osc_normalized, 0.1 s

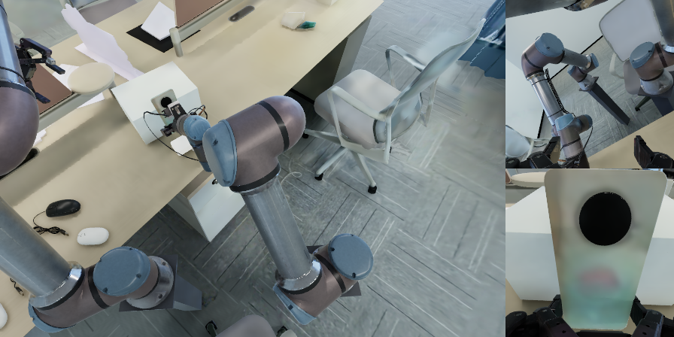R 590 241 80, 63 44 -64, 58 -81 1, 81. L 423 451 431, -37 -77 -52, -46 64 -61, 88. Camera -144 -29 928, 51 -3 -86, -6 -100 0

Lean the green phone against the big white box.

[0.000, 0.000, 0.000, 0.000, 0.000, 0.000, 0.07, 0.000, 0.000, 0.000, 0.000, 0.000, 0.000, -1.00]
